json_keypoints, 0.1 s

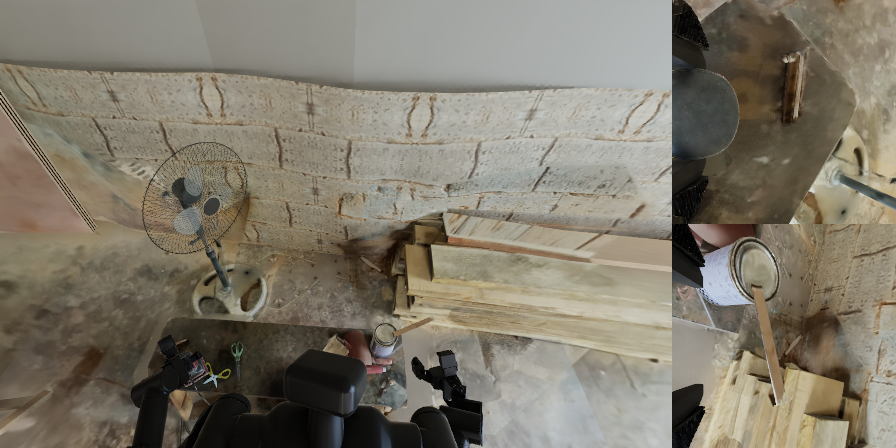R 375 -344 217, 79 20 -58, 25 -97 2, 82. L 324 630 119, 43 34 -84, 62 -78 0, 71. Camera -101 -29 1443, 68 4 -73, 6 -100 0
{"right": {"points": [279.6, -368.0, 285.9, 361.9, -294.7, 216.0, 387.7, -393.8, 217.6]}, "left": {"points": [272.3, 588.9, 219.5, 352.0, 594.1, 119.1, 295.3, 665.1, 118.9]}}

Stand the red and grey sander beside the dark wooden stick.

{"left": {"points": [277.5, 622.0, 230.3, 345.2, 647.2, 131.3, 313.3, 685.5, 131.7]}}
